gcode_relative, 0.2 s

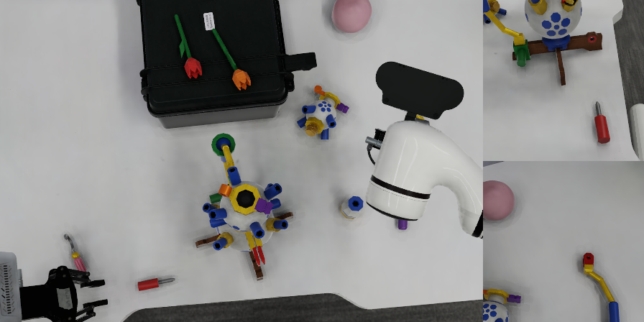R 408 -221 137, 36 -28 -89, -41 -90 12, 25. L 221 245 48, 12 -70 -70, -99 -15 -2, 25. Camera 160 27 977, 27 -1 -96, -5 -100 0

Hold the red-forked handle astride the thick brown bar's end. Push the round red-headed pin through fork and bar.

T1 G91 G1 X-17.4 Y-6.8 Z-27.0 A-0.8 B-1.3 C-2.9 S24.9
T2 G91 G1 X0.0 Y0.5 Z0.1 A0.0 B0.0 C0.0 S23.9
